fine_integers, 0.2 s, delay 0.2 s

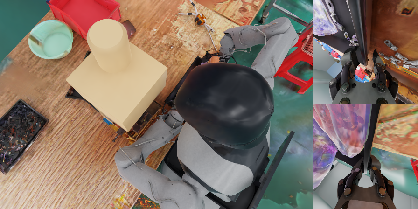R 121 -475 53, -23 41 -88, -3 -91 -42, 9. L 242 -144 47, 23 -51 -83, 4 86 -51, 40. Camera 137 193 1350, 15 -22 -97, -83 -56 0
12138,-47521,5251,-26893,-343,3224,931,24198,-14441,4716,-358,28039,-7775,3985

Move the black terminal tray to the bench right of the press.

12320,-48288,5387,-27149,-451,3325,0,23230,-10460,8716,-450,28043,-7872,4066
